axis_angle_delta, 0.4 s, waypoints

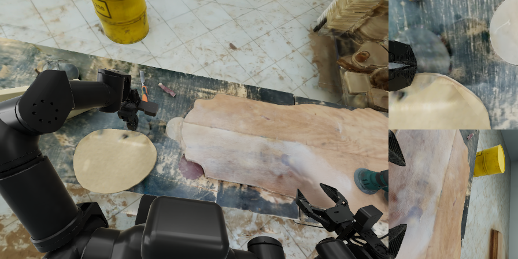R 268 -449 192, 77 30 -56, 36 -93 -1, 95. L 422 275 19, -17 -2 -98, -98 8 17, 0. Camera 141 25 869, 36 -4 -93, 15 -98 10

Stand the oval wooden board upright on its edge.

left position: -3.1 0.2 -0.1; rotation: 0.03 0.99 0.11 1.1
